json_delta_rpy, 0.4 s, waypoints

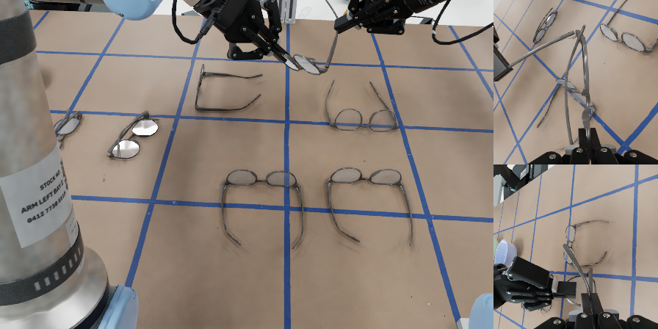R 522 -75 245, 30 70 -65, 10 -70 -71, 3. L 526 24 179, 3 -74 -67, -58 54 -61, 4. Camera -134 47 572, 69 4 -72, 6 -100 1

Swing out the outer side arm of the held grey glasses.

{"right": {"position": {"x": 3.3, "y": -16.1, "z": 21.3}, "rotation": {"roll": 0.3, "pitch": -8.9, "yaw": -6.1}, "grip": 0.02}, "left": {"position": {"x": -0.2, "y": -0.6, "z": 1.9}, "rotation": {"roll": 0.1, "pitch": 9.0, "yaw": 8.4}, "grip": 0.00}}
